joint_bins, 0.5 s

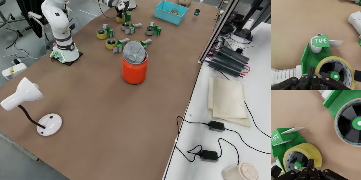R joints 64 31 18 -118 1 170 66, 87 149 71, -7 38 -92, 16 -91 -39, 0. L joints -31 -17 -72 -163 12 139 -140, 43 240 78, 45 21 -87, 50 -87 5, 0. Camera 850 -1141 863, -22 54 -81, 89 45 6

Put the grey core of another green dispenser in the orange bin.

121 103 123 106 112 117 106 162 98 113 205 104 94 164 203 1
